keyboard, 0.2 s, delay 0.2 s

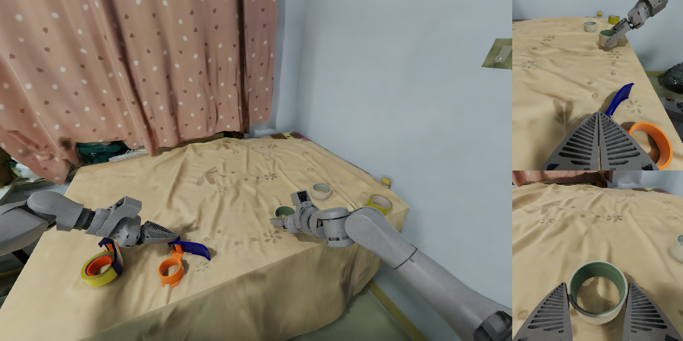R 109 601 580, -24 66 71, 95 1 31, 104. L -286 573 465, 69 66 29, 39 0 -92, 0. Base. Camera 645, 0 55 84, 100 1 0

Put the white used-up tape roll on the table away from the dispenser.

R> d2 f7 w2 x6
